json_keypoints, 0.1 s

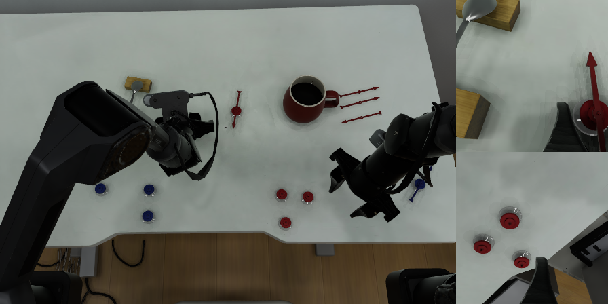R 181 -214 108, -14 19 -97, -81 -59 1, 51. L 391 110 24, 69 9 -72, 12 -99 -1, 42. Camera -1 5 855, 35 0 -94, -2 -100 -1
{"right": {"points": [198.4, -236.1, 224.7, 210.0, -192.6, 107.9, 152.5, -234.6, 108.3]}, "left": {"points": [308.9, 99.9, 110.5, 394.9, 79.4, 23.6, 387.5, 141.4, 24.0]}}

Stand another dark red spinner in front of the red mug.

{"right": {"points": [198.4, -236.1, 224.7, 210.4, -192.2, 107.9, 151.9, -234.9, 108.3]}, "left": {"points": [314.3, 101.7, 105.3, 399.2, 79.5, 17.8, 392.4, 141.6, 17.7]}}
